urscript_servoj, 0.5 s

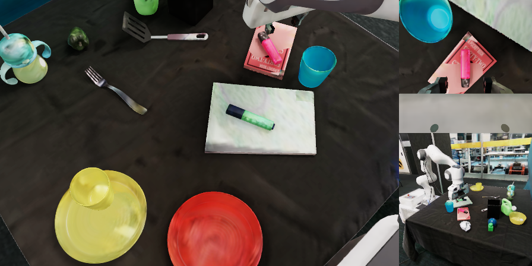R joints -16 16 -7 -107 4 124 41, 578 -229 129, -1 1 -100, 33 95 1, 53. Camera 271 276 696, 35 -29 -89, -65 -76 -1
servoj([-0.2720, 0.2815, -0.1208, -1.8626, 0.0632, 2.1625, 0.7207])
rq_move(87)

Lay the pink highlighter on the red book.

servoj([-0.2636, 0.2920, -0.1265, -1.8492, 0.0540, 2.1663, 0.7332])
rq_move(85)
